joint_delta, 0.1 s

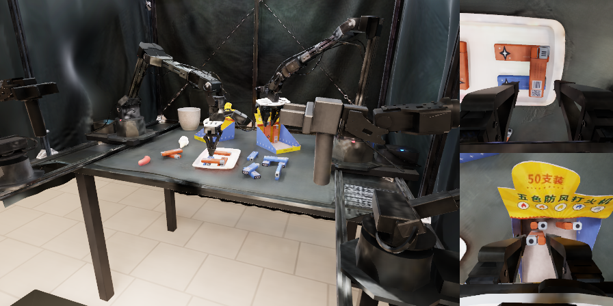R joints -22 -4 34 -11 39 29, 157 -138 99, 23 26 -94, 72 -69 -1, 24. L joints -17 36 -18 0 71 -32, -157 -11 58, -1 -1 -100, -97 -23 1, 45. Camera -979 -378 350, 89 33 -32, 35 -94 0

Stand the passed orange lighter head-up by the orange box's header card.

R497499505500500496476 L497494508499502495501
